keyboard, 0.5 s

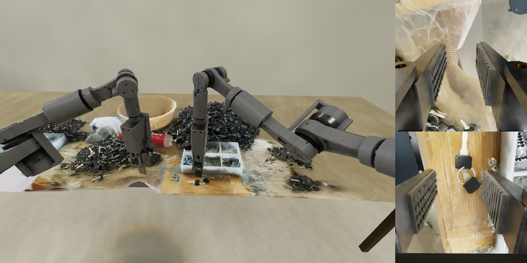R 8 487 490, 0 100 1, 14 -1 99, 39. L -187 481 491, 0 100 1, -28 1 -96, 26. Base. Camera 574, 0 55 83, 100 0 0

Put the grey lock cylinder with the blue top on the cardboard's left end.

R> d5 r6 s4 L> z2
